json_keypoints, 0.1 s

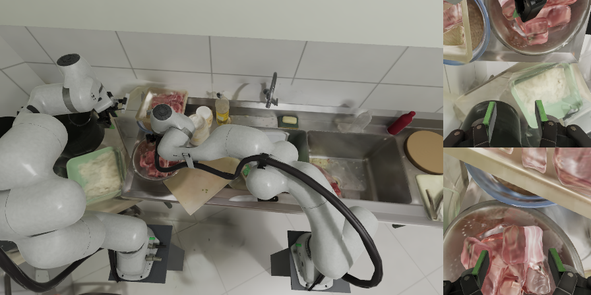R 462 328 414, 18 26 -95, 43 -89 -16, 82. L 451 496 589, 0 0 -100, -100 -3 0, 56. Camera -113 -3 1473, 46 3 -89, 4 -100 -1
{"right": {"points": [441.1, 296.9, 528.3, 440.5, 372.7, 422.4, 483.9, 282.4, 406.1]}, "left": {"points": [451.2, 496.0, 709.1, 413.1, 495.0, 589.1, 489.4, 496.9, 589.2]}}

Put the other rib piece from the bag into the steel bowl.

{"right": {"points": [428.6, 281.9, 547.4, 426.0, 356.0, 440.3, 469.1, 265.9, 424.6]}, "left": {"points": [449.9, 495.5, 710.2, 412.5, 494.4, 590.0, 488.6, 496.3, 590.4]}}
